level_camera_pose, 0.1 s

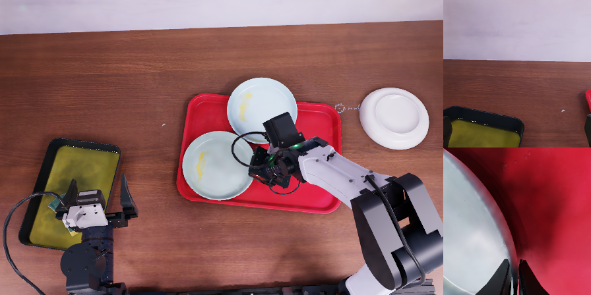R 79 875 274, -42 90 10, 86 43 -27, 4. L -248 720 206, -12 7 99, 99 1 12, 96. Camera 902, 0 93 37, 100 0 0
R520719319458590510586543473004 L438680302488507599599501512096

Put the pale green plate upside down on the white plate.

R523708321465592515590538479000
